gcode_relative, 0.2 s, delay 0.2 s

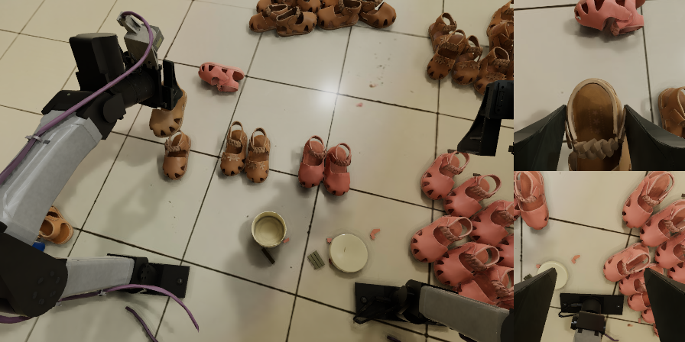R 274 -345 304, 47 3 -88, 2 -100 -2, 86. L 435 274 197, 79 -20 -58, -25 -97 -1, 54. Camera 57 0 707, 34 8 -94, 9 -99 -5

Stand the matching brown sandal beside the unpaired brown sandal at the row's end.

T1 G91 G1 X0.0 Y0.0 Z0.0 A0.0 B0.0 C0.0 S86.6
T2 G91 G1 X-12.7 Y26.1 Z4.0 A-0.2 B0.5 C3.2 S47.8
